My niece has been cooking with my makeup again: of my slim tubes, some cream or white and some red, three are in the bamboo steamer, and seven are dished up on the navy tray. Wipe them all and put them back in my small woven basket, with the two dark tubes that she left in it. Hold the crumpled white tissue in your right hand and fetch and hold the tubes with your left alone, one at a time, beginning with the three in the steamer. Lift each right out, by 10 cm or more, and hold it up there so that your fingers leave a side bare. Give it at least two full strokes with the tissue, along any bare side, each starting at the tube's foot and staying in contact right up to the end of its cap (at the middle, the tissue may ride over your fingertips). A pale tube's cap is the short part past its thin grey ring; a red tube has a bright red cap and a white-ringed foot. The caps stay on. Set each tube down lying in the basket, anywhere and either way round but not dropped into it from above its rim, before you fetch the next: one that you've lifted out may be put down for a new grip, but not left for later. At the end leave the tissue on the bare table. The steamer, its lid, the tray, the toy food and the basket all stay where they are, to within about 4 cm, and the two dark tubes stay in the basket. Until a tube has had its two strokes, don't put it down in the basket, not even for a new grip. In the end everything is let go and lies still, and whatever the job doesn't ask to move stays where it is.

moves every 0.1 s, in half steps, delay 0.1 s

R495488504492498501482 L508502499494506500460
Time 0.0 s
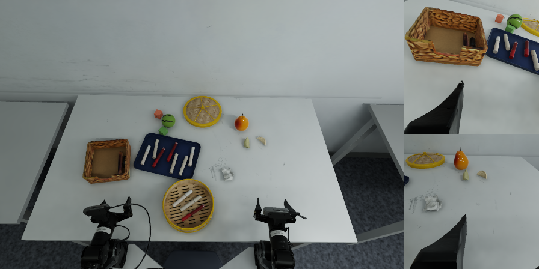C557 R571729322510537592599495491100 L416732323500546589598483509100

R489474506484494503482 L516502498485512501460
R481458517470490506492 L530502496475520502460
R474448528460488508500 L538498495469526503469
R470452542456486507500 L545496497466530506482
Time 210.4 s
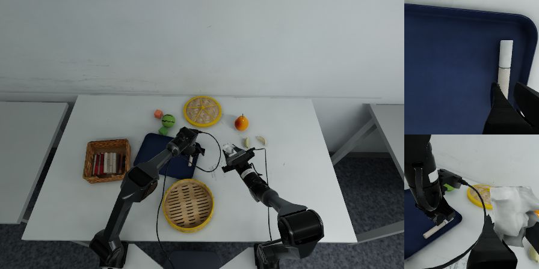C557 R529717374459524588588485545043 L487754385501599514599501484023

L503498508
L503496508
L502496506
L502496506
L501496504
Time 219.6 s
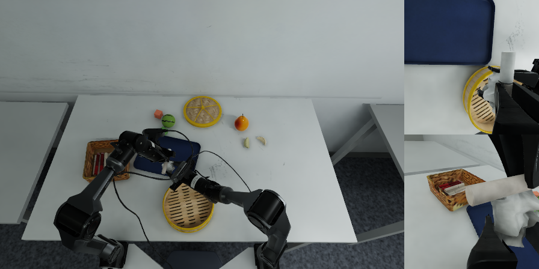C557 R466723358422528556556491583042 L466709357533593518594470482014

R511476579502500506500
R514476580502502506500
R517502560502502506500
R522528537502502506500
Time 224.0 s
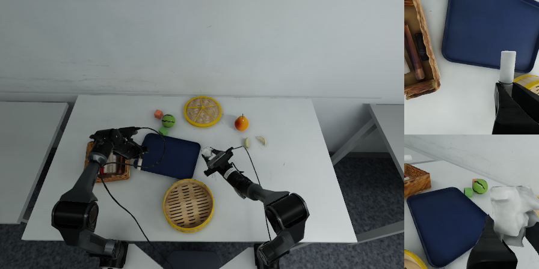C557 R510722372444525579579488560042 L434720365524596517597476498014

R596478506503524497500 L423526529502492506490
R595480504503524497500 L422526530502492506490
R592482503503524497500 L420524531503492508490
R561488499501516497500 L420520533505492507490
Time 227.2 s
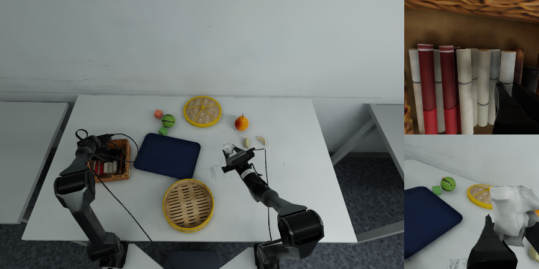C557 R529718374459525588588485545042 L397755378512598517598485515014

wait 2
R507506508494506500500 L500498500502500499514
R516512515487510500500 L500498500502500499510
R524520525477518502500 L496474495500500500506
R530524532471524502500 L492448490
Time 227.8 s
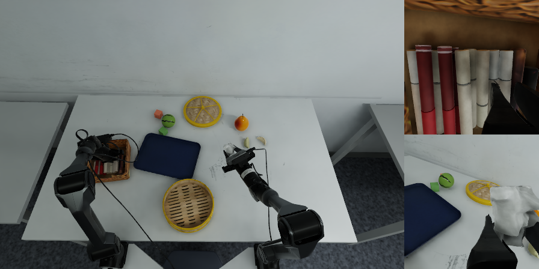C557 R531720375463531588589486542042 L397754378513598518598485515023

R526526527468524505500 L490424483499500504500
R517528517470520504500 L486410478497500510500
R511528513472516504500 L479408476496500512500
R505522509480510503500 L481434481495498510500
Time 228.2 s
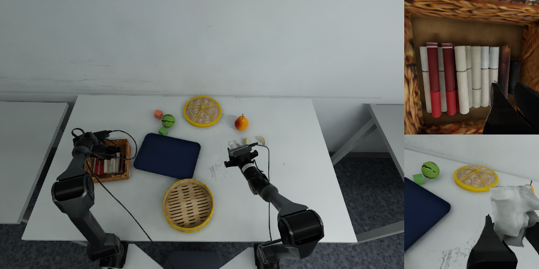C557 R536724378474545586595494531042 L396742376510598518598487513023

R499524504479506501500 L483436476492498513500
R499528503475506501500 L483430470492498518500
R499532503471508502500 L483416464491498522500
R496526501477506502500 L487436471492498518500
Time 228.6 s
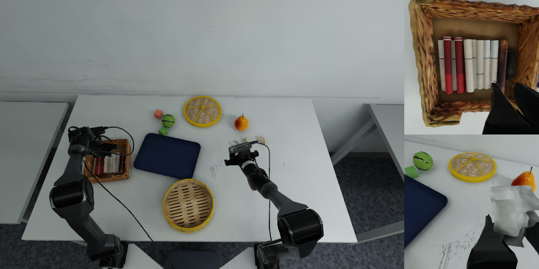C557 R537727378478555581596496528042 L394731372503599515599495513023

R494532496472504499500 L490464483495498510500
R490540491464502496500 L493486492498498505500
R492550484457500492500 L494492496
R492556477452500491500 L495492498
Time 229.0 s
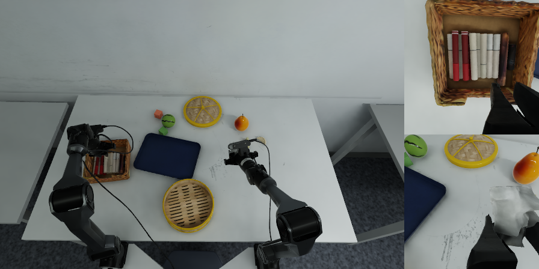C557 R538732377481568570596499527042 L394727370500599513599499513023

R494560472452500490500 L495492498
R495562468454498489500 L495494498
R498564465453498487500 L497494499
R499564462453498487500
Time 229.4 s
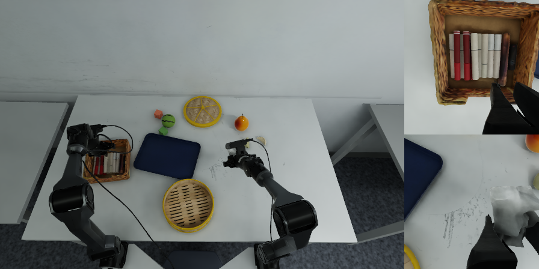C557 R538740371486585550596500527042 L393726370498599513599500514023

R501562461453498487500
R502560459454498484500
R504558456454498484500
R506552457459498485500
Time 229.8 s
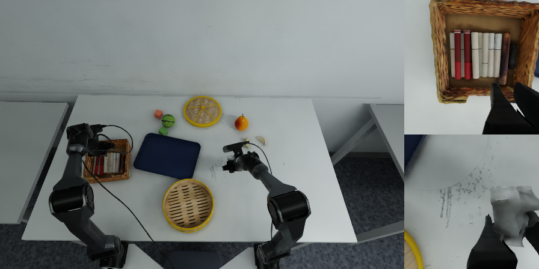C557 R539749364493596527596499528042 L393726370498599513599500514023

R506538468468498488500
R501534485483498493500
R497532497492498496500
R495532504
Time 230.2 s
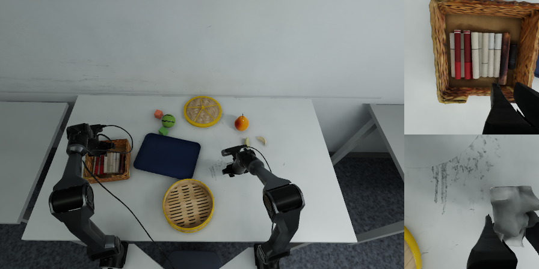C557 R540754360497599514596499529042 L393726370498599513599500514023

R495530504
R495528504
R496524501
R496524501
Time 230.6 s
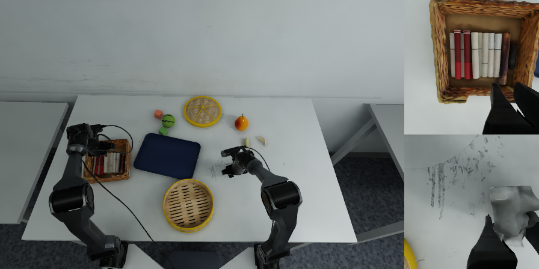C557 R540757361497599514596499529042 L393726370498599513599500514023

R496526501
R496526499
R497522499
R497516497
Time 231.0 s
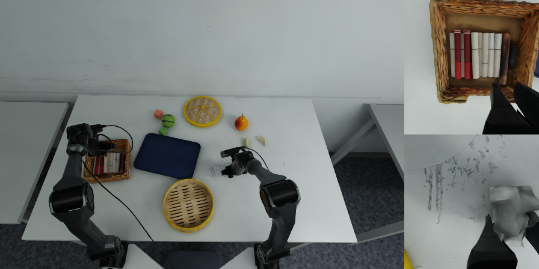C557 R540760362497599514596499529042 L393726370498599513599500514023

R497512497
R497510497
R497512497
R497512497
R497508499
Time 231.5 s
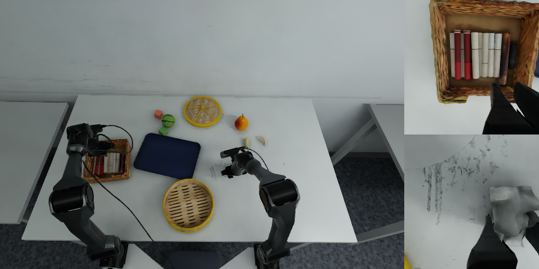C557 R540760361498599514596498529042 L393726370498599513599500514023

R499504498
hold
hold
R500502500500500500540 L498500501500500500540
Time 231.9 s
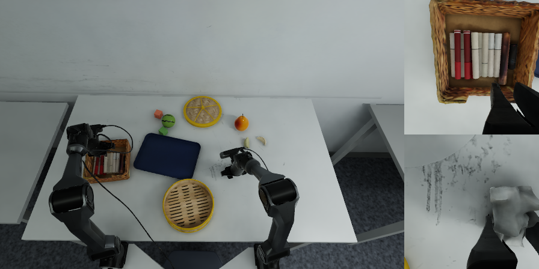C557 R540761361498599514596498529042 L393726370498599513599500514023

R500502500500500500540 L498500501500500500540
R500500500500500500528 L500500500500500500540
R500500500500500500509 L500502500498500501522
L499502498498500501508
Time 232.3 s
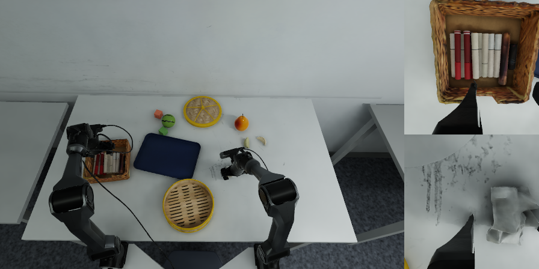C557 R540761361498599514596498529084 L393726370498599513599500514079

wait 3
R500498500
R500496500
R501476496
R502458493
R504432488
R504416488
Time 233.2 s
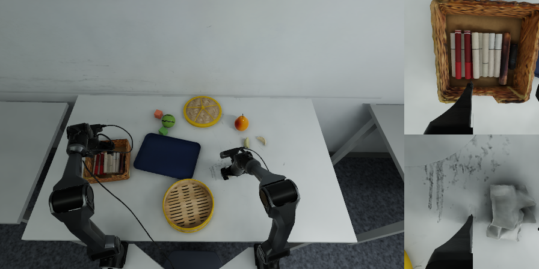C557 R540757360498599513596498529084 L393726370498599512599500514080

R503416490
R502440495
R501448496
R501452497
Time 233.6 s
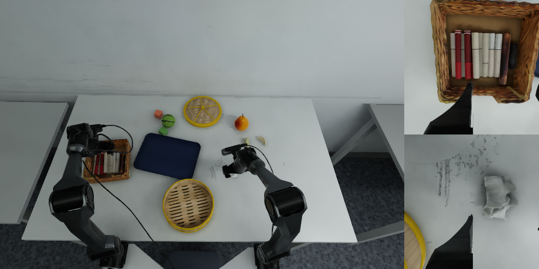C557 R541748359498599513596498529084 L393726370498599512599500514080

R501452497
R499456498
R499460498
R499464498
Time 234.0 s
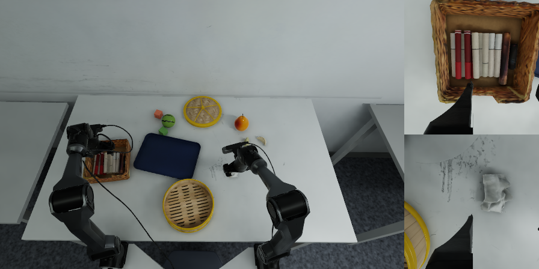C557 R541743358498599513596498529084 L393726370498599512599500514080

R499466498
R499468498
R499468498
R500470500
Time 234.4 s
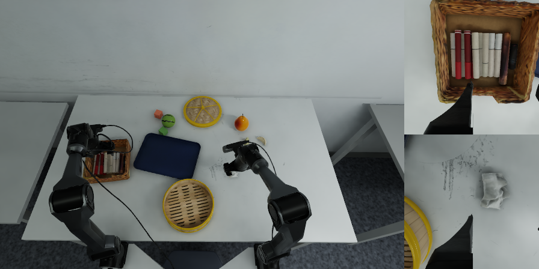C557 R541740357498599513596498529084 L393726370498599512599500514080

R500476500
R498482501
R499484503
R499484503
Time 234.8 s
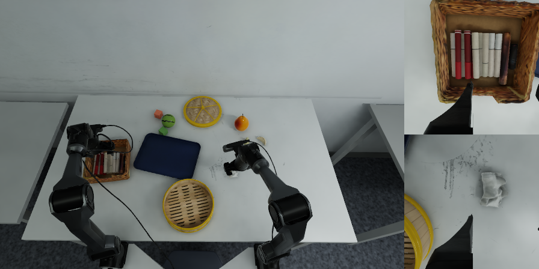C557 R541739357498599513596498529084 L393726370498599512599500514080

R499484503
R498488501
R500492500
hold
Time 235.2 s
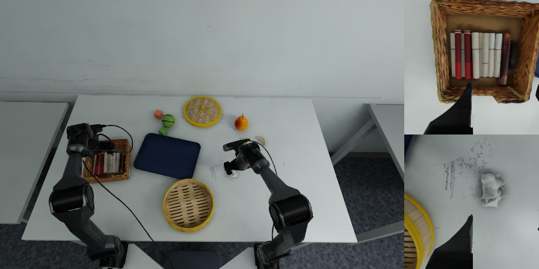C557 R541737358498599514596498529084 L393726370498599512599500514080

hold
hold
hold
hold
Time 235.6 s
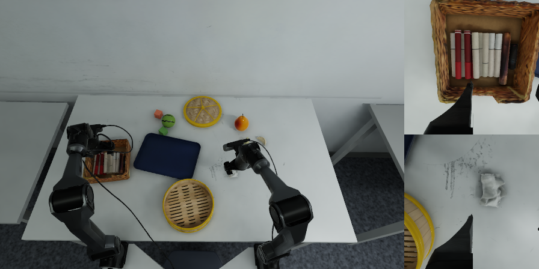C557 R541737357498599514596498529084 L393726370498599512599500514080

hold
hold
hold
hold
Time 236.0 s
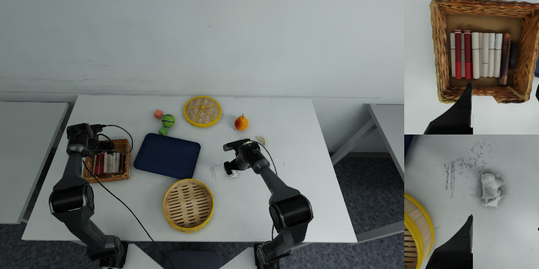C557 R541737357498599514596498529084 L393726370498599512599500514080

hold
hold
hold
hold
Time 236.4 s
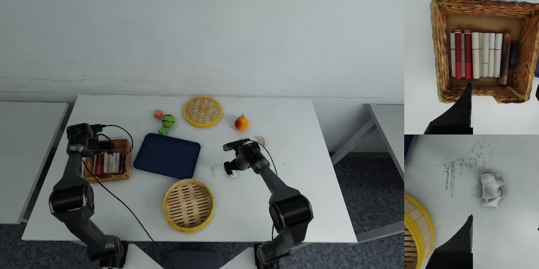C557 R541737357498599514596498529084 L393726370498599512599500514080

done
